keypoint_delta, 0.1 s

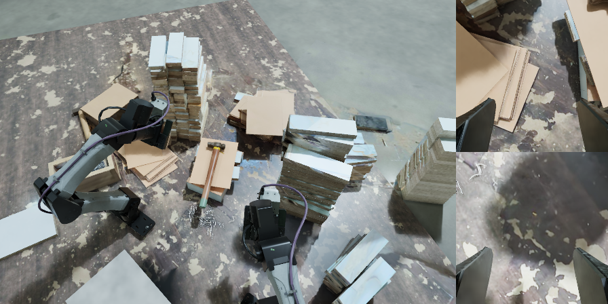R 117 895 356, 8 73 68, 99 -2 -10, 68. L -235 837 675, 34 66 67, 88 2 -47, 70. Camera 1103, 1 81 59, 100 -1 0

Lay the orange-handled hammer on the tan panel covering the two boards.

R500501499486496502495500507 L500500500504500498496500502
